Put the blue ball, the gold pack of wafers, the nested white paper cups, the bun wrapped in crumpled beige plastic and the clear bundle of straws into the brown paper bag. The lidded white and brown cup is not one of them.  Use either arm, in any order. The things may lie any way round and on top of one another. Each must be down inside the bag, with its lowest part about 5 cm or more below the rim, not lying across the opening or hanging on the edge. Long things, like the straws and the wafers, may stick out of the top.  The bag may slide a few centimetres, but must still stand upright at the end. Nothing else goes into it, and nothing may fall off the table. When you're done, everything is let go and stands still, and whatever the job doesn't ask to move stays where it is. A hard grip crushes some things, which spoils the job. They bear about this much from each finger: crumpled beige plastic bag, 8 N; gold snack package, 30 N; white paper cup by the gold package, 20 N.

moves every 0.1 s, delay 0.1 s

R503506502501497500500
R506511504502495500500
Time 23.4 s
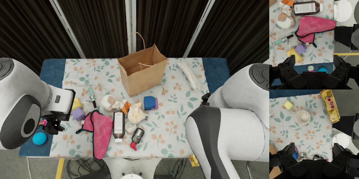C567 R560650282500600498493498400085e553564165 L434651285499600497493497400085e428564169

R512523508502489500500
R517534511501485500500
R522544513500482499500
R524549515499481499500
R522549515498482498500
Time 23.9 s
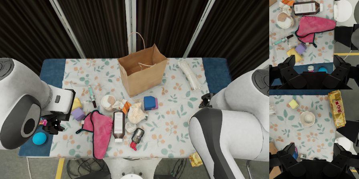C567 R564657285499600502505502400085e555562168 L434651285499600497493497400085e428564169

R521549516498481498500
R520549516498481498500
R519547516498481498500
R517544513498481499500
R515540511498483499500
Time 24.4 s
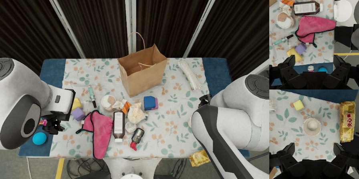C567 R572673290499600501526502403085e557558183 L434651285499600497493497400085e428564169

R512534509498485498500
R510528508499487498500
R507522507499489498500
R506518506499490498500
R505516505499491498500
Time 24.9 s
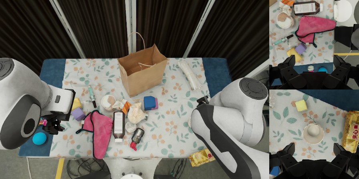C567 R575683293499600500540501408085e559557194 L434651285499600497493497400085e428564169

R505514505500491499500
R505514504500491499500
R505515504499491499500
R504516503499492499500
R503514503499493499500
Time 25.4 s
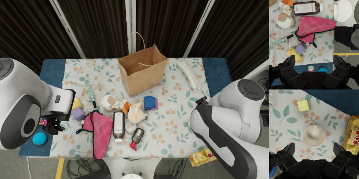C567 R576687293499600501547501412085e560556198 L434651285499600497493497400085e428564169

R502511503499495499500
R502508502499496499500
R502506502500497499500
R502505503500497499500
R502505502500497499500
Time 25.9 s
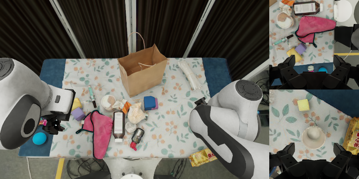C567 R576688294499600500549501413085e560556200 L434651285499600497493497400085e428564169

R502505501
R502504501
R501502501
hold
hold
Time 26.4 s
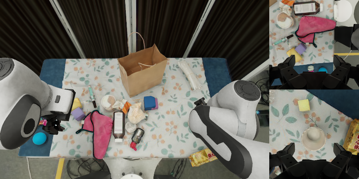C567 R577690294500600500551500414085e560556202 L434651285499600497493497400085e428564169

hold
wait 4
R499508499 L500500500502500500500
R498516499 L500500500504500500500
R498526499 L500500500504500500500
R498534498
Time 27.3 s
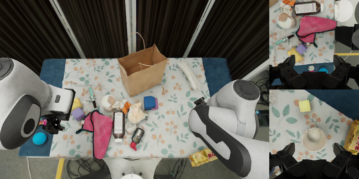C567 R577691295500600500552500414085e560557203 L434651286499600498493498400085e428565169

R498536497 L500502496
R498534497 L500503496
R497528498 L500503496
R497522499 L500502497
R496514499 L500501498
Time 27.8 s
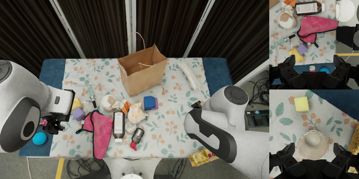C567 R577702294502600499552498415085e560558213 L434651286499600500493500400085e428565168

R496507500501502502500
R496503500501502502482
R496501500501502503482
R496501500501502503484
R496501500501502503500
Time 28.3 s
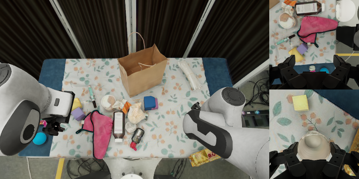C567 R577704294502600499552498415068e560558217 L434651285499600501493501400085e428566166

R496501500
R497501499
R498501499
hold
hold
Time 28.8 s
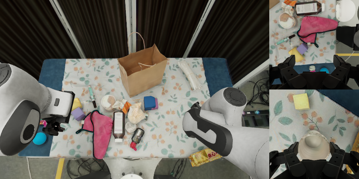C567 R576704294500600500551500414067e560558217 L434651285499600501493501400085e428566166

hold
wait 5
R500493499
R500485499
R499471500500497500500
R498456501500493500500
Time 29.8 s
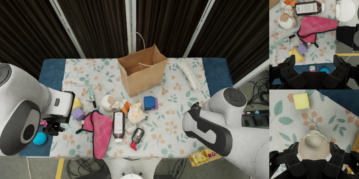C567 R576704294500600500551500414067e560558215 L434651285499600501493501400085e428566166

R498455502500493499500
R496448508500489499500
R494447511500486498500
R491445515500484497500
R495457512500487497500
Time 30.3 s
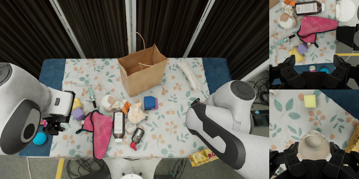C567 R573691296497600500560502420067e560557205 L434651285499600500493500400085e428566167

R493458515500487496500
R492460518499485496500
R490457522499483496500
R493463519499487496500
R492462522499487496500
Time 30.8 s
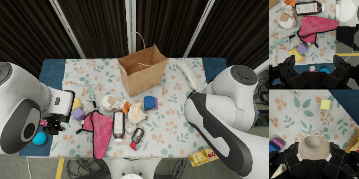C567 R568679302497600501573503432067e560556200 L434651286499600500493500400085e428566167

R491462523499486496500
R489459527499485496500
R492465523499488497500
R491466525499488497500 L495502498500498500500
R490467527498487497500 L490505497500497500500
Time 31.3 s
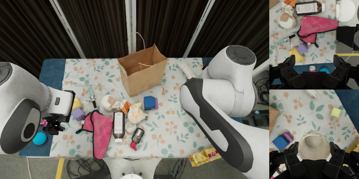C567 R562668311498600502584503446067e559556201 L434651286499600500493500400085e428566167

R488465532498486497500 L485508496500496500500
R490471528498489497500 L485509496500496500500
R489471530498489498500 L479514495500494499500
R488470531497488498500 L473518494500492499500
R486466534497487498500 L468522493500490499500
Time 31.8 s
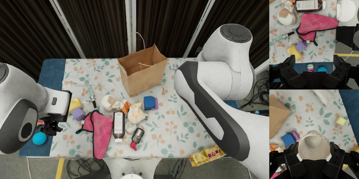C567 R556658319499600502592502461067e558556204 L430653285499600500498500400085e429566167

R489471529497490498500 L473519493501491499500
R487470530498490498500 L470522493501490499500
R486469531498489498500 L466525492501488500500
R484465533498487499500 L460528491501486500500
R488470528498490499500 L467524492501489499500
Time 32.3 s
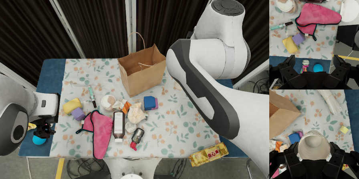C567 R549649329499600502597501477067e556557212 L419659283499600499512500401085e431565168

R487469529498489498500 L466525491500489499500
R485469529498488498500 L465526492500488499500
R482466531498487498500 L461529491501487500500
R485471526498490498500 L468525492501489500500
R483472526498489498500 L467527491500489500500
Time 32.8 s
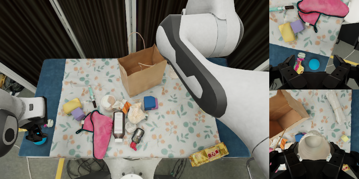C567 R542640339499600501600501494067e553559219 L406667280499600500527500404085e433564171

R481473526498488499500 L465527491500488499500
R478472527498486499500 L461529491500487499500
R484475523499490498500 L468525492500489499500
R481478521499489498500 L467528491500488500500
R478482519499488498500 L467530491500487500500
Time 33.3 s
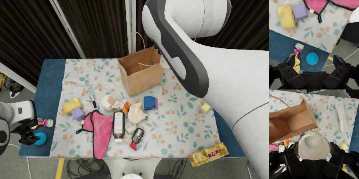C567 R533634347499600501599501511067e550561227 L394675278500600499541499409085e433561178

R473482518498486498500 L463533491501486500500
R479484515498490498500 L470528491500489500500
R474488513498489498500 L471530491500487500492
R473492512499489499500 L474530492500486500492
R472495510499488499500 L475530493500486500493
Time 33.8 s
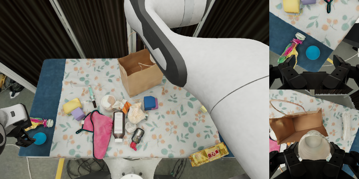C567 R521632352499600501596501528067e546564233 L383684276500600500555500416081e431558188

R476495508499490499500 L478527493500488500500
R482495506499492498500 L483523494500490500500
R487495504499494498500 L488518496500491500500
R492494503499496498500 L491514497500492500500
R495493503499497498500 L493511498500493500500
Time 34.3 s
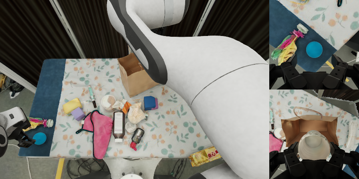C567 R510634353498600500591501542067e543566237 L377692274500600499565499424077e427557197

R497492503 L494509499501494500500
R498492503500498498500 L494508499501495500500
R499492503 L494507499501495500500
R499492503500498498500 L494508498501495500500
R500492503 L494507498501496500500
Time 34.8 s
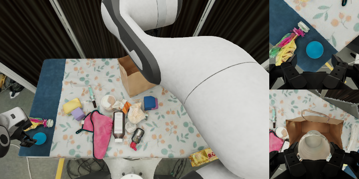C567 R506636353498600499589502546067e542567238 L376695274499600499569500428077e425556200

R502491504 L495506498501497499500
R504490504 L495504498
R506490505 L496503499
R507489505 L496502500
R507489505 L497501500
